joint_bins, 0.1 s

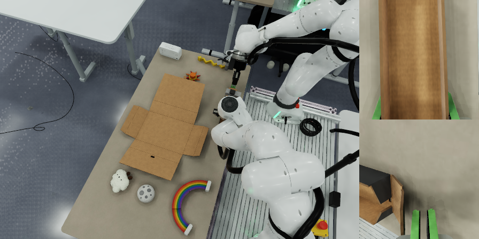R joints -9 -22 -4 -164 40 122 -42, 303 -361 30, -2 57 -82, 4 -82 -57, 9. L joints -46 18 -16 -123 -20 162 48, 297 -176 11, 1 -42 -91, -100 -3 0, 55. Camera 305 570 1169, 16 -48 -86, -95 -32 0

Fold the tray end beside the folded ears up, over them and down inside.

130 125 130 127 129 127 133 48 128 128 128 128 128 128 128 141
